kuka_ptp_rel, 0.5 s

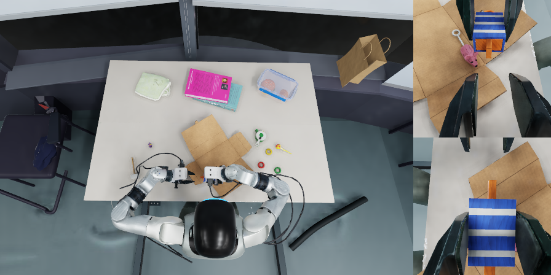R joints -62 -48 51 -30 51 57 30, 213 18 90, -3 66 -75, 100 0 -4, 36. L joints -25 81 -34 -20 -48 4 -53, 208 86 99, 2 -85 -53, -100 -3 1, 27. Camera 57 32 1079, 33 -1 -94, 2 -100 1

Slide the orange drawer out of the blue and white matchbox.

R: PTP_REL {A1 2.22, A2 0.45, A3 2.51, A4 1.55, A5 -3.44, A6 -3.28, A7 0.21}
R: GRIP(31.4)
L: GRIP(26.1)
